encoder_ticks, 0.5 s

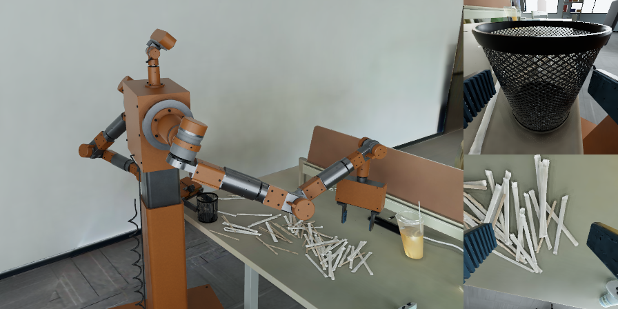R joints 155 -75 -97 -54 15 119 -36, 595 -396 127, 0 0 -100, 54 -84 0, 88. L joints -49 -63 143 -127 13 6 6, 187 81 58, 50 -83 -24, -86 -51 0, 88. Torso joints 140. Base. Camera -349 -1537 895, 36 87 -34, 92 -38 0
3815,1193,946,1434,2213,3397,1633,88,1495,1334,3678,605,2197,2119,2114,88,140,0,0,2048

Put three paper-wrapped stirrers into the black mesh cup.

3815,1193,946,1434,2213,3397,1633,88,1452,1288,3704,623,2199,2160,2114,88,140,0,0,2048
